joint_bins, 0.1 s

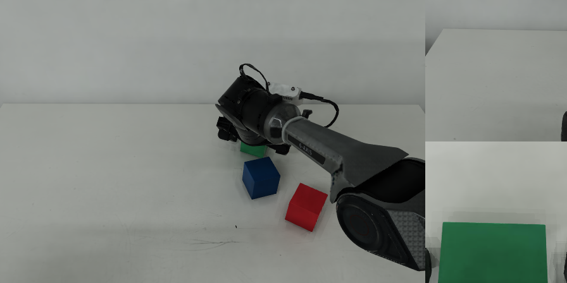R joints 32 149 -132 -32 61 66, 544 -79 20, 48 -25 -84, -40 -92 5, 89. L joints 3 0 1 -2 18 0, 178 309 154, 96 8 -26, 8 -100 -1, 89. Camera 14 30 525, 72 -2 -69, -1 -100 2

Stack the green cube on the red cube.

128 128 127 128 128 128 255 128 128 128 128 128 128 255
